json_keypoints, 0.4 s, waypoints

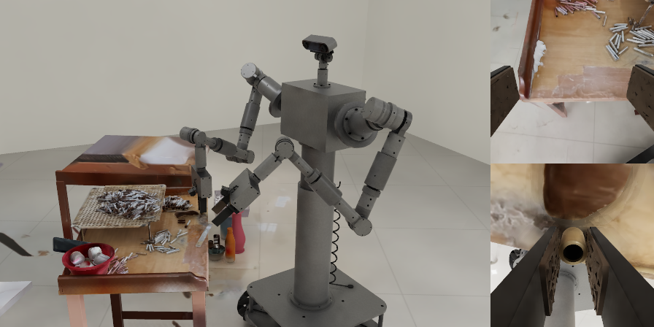R 477 -153 24, -1 -1 -100, -19 -98 1, 17. L 607 228 186, 63 -31 -71, -45 -89 -1, 78. Base. Camera 1249 1481 872, -48 -81 -34, -86 51 0
{"right": {"points": [478.2, -152.2, 144.4, 480.9, -135.0, 24.3, 473.8, -171.1, 24.6]}, "left": {"points": [531.4, 266.3, 271.5, 585.1, 184.8, 186.2, 629.4, 272.1, 186.8]}, "base": [0.0, 0.0, 0.000]}

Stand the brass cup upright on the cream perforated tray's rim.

{"right": {"points": [478.6, -153.1, 161.2, 480.3, -138.4, 41.0, 474.1, -170.1, 41.4]}, "left": {"points": [531.4, 266.3, 271.4, 585.1, 184.8, 186.0, 629.4, 272.2, 186.7]}}
